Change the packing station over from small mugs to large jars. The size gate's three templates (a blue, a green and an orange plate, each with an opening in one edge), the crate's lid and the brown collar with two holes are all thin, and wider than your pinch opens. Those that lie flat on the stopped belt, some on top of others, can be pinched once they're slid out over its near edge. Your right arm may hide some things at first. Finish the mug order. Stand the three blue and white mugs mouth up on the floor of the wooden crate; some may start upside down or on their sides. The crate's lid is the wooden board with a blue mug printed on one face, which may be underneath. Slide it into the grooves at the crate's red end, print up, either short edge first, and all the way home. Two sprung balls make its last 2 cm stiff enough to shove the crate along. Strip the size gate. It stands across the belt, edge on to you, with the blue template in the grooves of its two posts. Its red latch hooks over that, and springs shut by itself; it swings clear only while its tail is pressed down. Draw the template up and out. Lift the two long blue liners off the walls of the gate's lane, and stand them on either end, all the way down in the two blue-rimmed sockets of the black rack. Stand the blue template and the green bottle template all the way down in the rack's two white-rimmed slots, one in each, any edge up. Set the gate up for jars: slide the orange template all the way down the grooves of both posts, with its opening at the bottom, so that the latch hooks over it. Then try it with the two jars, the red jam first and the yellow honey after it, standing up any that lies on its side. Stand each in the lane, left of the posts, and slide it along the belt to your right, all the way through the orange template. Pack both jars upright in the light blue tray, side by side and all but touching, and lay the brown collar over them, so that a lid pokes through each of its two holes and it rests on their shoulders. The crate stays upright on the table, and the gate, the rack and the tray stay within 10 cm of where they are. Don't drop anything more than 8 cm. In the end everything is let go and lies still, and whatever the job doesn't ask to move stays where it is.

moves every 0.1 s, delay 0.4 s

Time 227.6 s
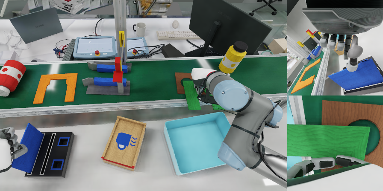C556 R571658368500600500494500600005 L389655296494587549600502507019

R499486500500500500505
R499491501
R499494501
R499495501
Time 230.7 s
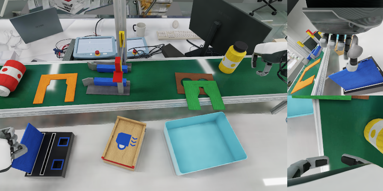C556 R627626373500600500494500600021 L389655296494587549600502507019

L518498515504501500500
L540497530508503501500
L568494547514504502500
L595492559519505503500
L621490564523506504500
L600491550519504504500
L614489545521504505500
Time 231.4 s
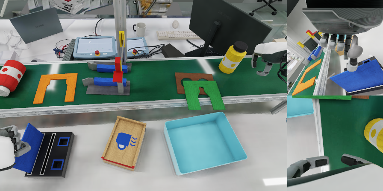C556 R627626373500600500494500600021 L394655301494585553600503506020

L626485537522504506500
L602487526518503505500
L615482519520503507500
L621476508522503509500
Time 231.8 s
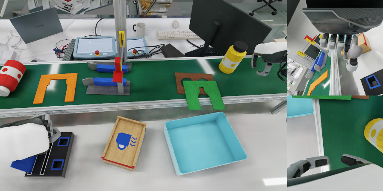C556 R627626373500600500494500600021 L416653314495575565600504503020

L629470498524502511500
L601474494519502509500
L597471485518501510500
L587468479517501511500
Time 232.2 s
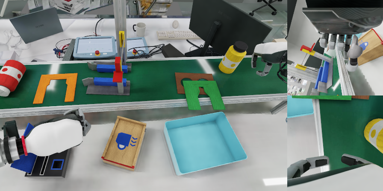C556 R627626373500600500494500600021 L443650321493563577600509502020

L581467475516501511500
L570468474514501510500
L553474478511501508500
L535481484507501505500
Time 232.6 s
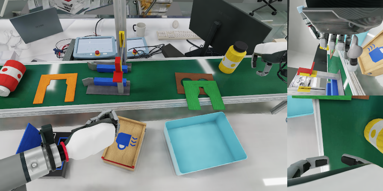C556 R627626373500600500494500600021 L470644320490548587599516502020

L520488490504500503500
L511493495
L506496497
L503498499
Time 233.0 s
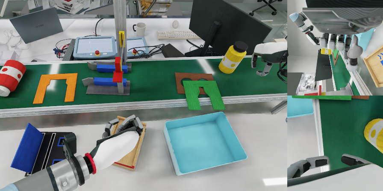C556 R627626373500600500494500600021 L487637314487536592597524504020

L502498499
L501499499
L501499500
hold
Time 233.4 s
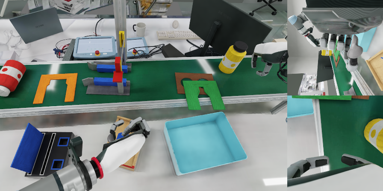C556 R627626373500600500494500600021 L491635313486534593596526505020

L503503502501501502500
L512512507503501507500
L527524515507502516500
L545539524510504525500
L564549532514506535500
L583556537516509544500
L599557541518512551500
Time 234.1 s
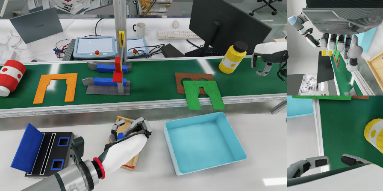C556 R627626373500600500494500600021 L492635313486532594596528504020

L612553542518516556500
L589539532514513544500
L593532531513515545500
L595525528512517546500
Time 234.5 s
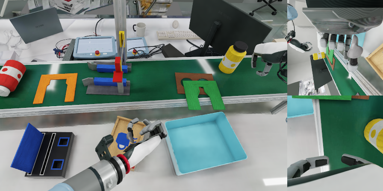C556 R627626373500600500494500600021 L506646319484518597586551505020

L600520527511520549500
L600514525509521549500
L591509521507520546500
L576504516505518539500
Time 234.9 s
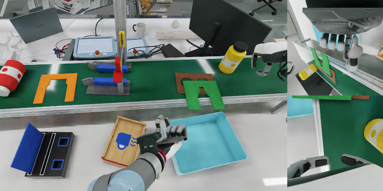C556 R627626373500600500494500600021 L530656328492499600559580506020

L556502511504513529500
L536501506502509519500
L520501504501505511500
L510501502500503506500
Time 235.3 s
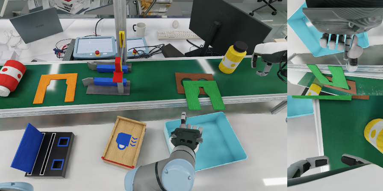C556 R627626373500600500494500600021 L556660334514490599520598507020

L504501501500501503500
L501502501
L500502501
hold
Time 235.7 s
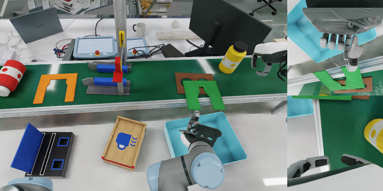C556 R627626373500600500494500600021 L565660335522491597506600508020

hold
hold
hold
hold
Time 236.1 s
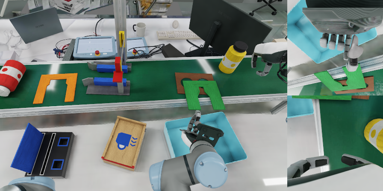C556 R627626373500600500494500600021 L565660336523492597504600508020

hold
L501499506500500500505
L503498512500500500505
L504498514
L506498517
L506498518
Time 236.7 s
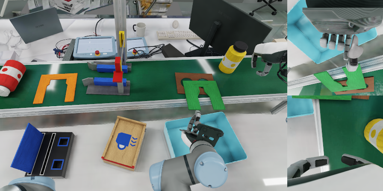C556 R627626373500600500494500600022 L565660336523492597504600508020

L505498518
L505498516
L504498514
L504498513
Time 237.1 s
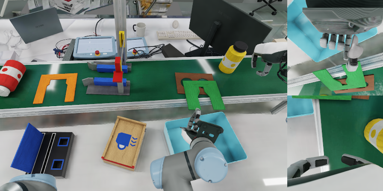C556 R627626373500600500494500600022 L566660339522492597504600508020

L504498512
L503499511
L502499507
L502499503
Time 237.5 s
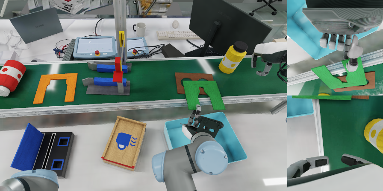C556 R627626373500600500494500600022 L567660343522492597504600508020

L501500501500500500476
L501500500500500500476
L501500500500500500491
hold
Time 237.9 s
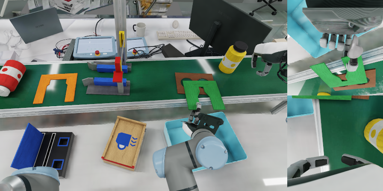C556 R627626373500600500494500600022 L568660346522492597504600508020

hold
hold
L500494498
L500488496
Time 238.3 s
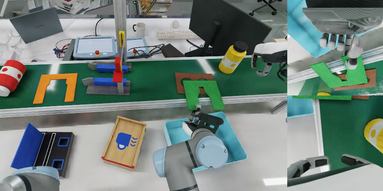C556 R627626373500600500494500600022 L568660346522492597504600508003

L500487496
L501482494
L501480493
L501483494
L501487495
L501492497
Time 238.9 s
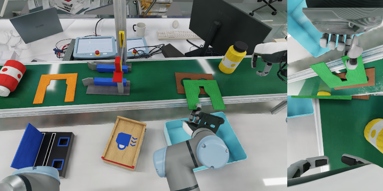C556 R627626373500600500494500600022 L568657345522492597504600508003

L501495498
L501497498
L501498499
hold
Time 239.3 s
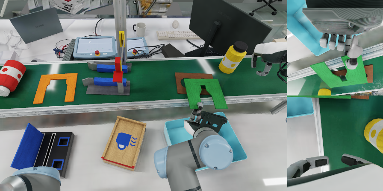C556 R627626373500600500494500600022 L568654344522492597504600508003

hold
hold
hold
hold
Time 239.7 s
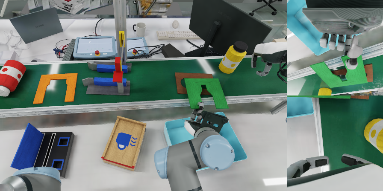C556 R627626373500600500494500600022 L568653344522492597504600508003

L499500501500500498500
L496497504498498494500
L492492508496496487500
L486486513493493478500
L481477517489491470500
L478467519486491462500
L475455517482491455500
L472443512479494450500
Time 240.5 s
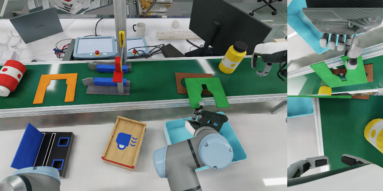C556 R627626373500600500494500600022 L567651345520492598511599506003

L470429503477497446500
L466417490475502445500
L461405474473508446500
L454397456473514449500
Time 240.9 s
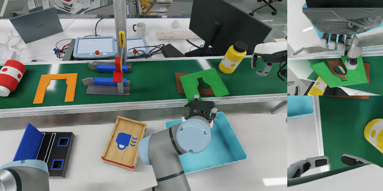C556 R627626373500600500494500600022 L563643349511500599543590496003

L446393436474520454500
L455418444481518467500
L447421429483522473500
L438426415485525479500
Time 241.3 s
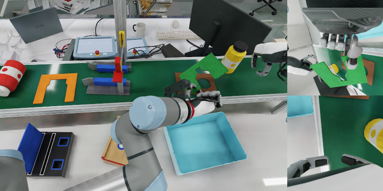C556 R627626373500600500494500600022 L556625348514514598575563480003

L448444430489521485500
L437448416489524488500
L427456406491526492500
L440468424494521495500
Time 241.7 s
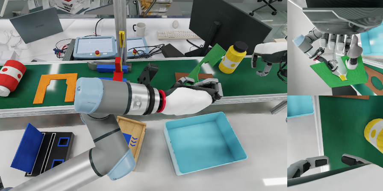C556 R627626373500600500494500600022 L545603334535524590586530459003

L430475416495523498500
L424485414497523502500
L417493411499523505500
L416501415500522508500
